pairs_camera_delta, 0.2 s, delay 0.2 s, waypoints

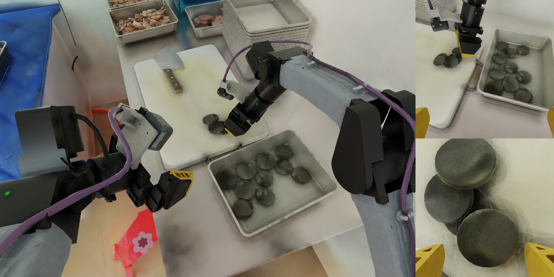R 80 -41 703, -43 48 77, 52 -57 64, 61. L -66 32 439, 69 -18 71, 64 61 -47, 93. Camera 593, -1 -58 -81

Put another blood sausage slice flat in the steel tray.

R: position x=-4 y=-3 z=+8 rotation rx=+2.2 ry=+0.0 rz=-0.1 grip=+1 | L: position x=+1 y=+0 z=+0 rotation rx=-0.2 ry=+0.0 rz=+0.2
